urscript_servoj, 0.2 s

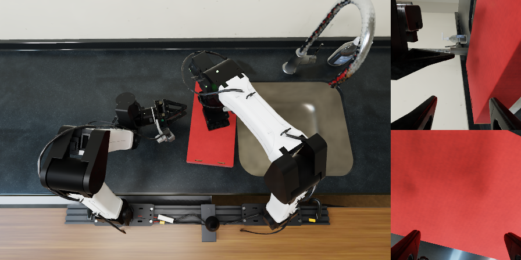R joints 32 113 100 -76 -3 105, 321 -45 123, -2 5 -100, -96 -28 0, 73. L joints -7 110 36 55 67 110, 347 50 105, 25 -96 -13, 1 13 -99, 50. Camera 90 1 780, 26 1 -96, 0 -100 -1
servoj([0.5540, 1.9721, 1.7434, -1.3211, -0.0472, 1.8380]) # right
rq_move(60) # right
servoj([-0.1196, 1.9268, 0.6360, 0.9650, 1.1703, 1.9276]) # left
rq_move(121) # left

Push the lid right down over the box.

servoj([0.5600, 1.9965, 1.6797, -1.2499, 0.0021, 1.8443]) # right
rq_move(63) # right
rq_move(122) # left
